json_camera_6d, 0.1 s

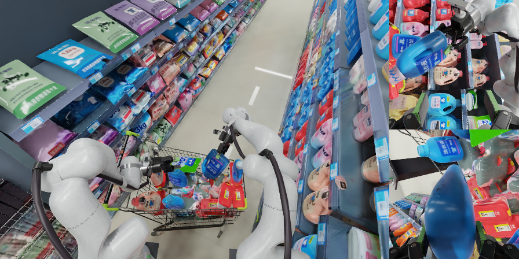R 157 179 1238, -41 90 13, 44 7 89, 68. L -84 196 1139, 98 -15 14, 2 -63 -78, 87. Camera 2151, 2 -63 -78
{"right": {"position": [0.157, 0.179, 1.238], "rotation": [-0.794, -0.430, 0.429, 0.444, 0.071, 0.893], "gripper": 0.068}, "left": {"position": [-0.084, 0.196, 1.139], "rotation": [-0.204, -0.763, 0.613, 0.019, -0.629, -0.777], "gripper": 0.087}}

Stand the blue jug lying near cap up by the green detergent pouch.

{"right": {"position": [0.154, 0.158, 1.204], "rotation": [-0.689, -0.526, 0.498, 0.405, 0.290, 0.867], "gripper": 0.026}, "left": {"position": [-0.084, 0.195, 1.139], "rotation": [-0.203, -0.763, 0.613, 0.019, -0.629, -0.777], "gripper": 0.087}}
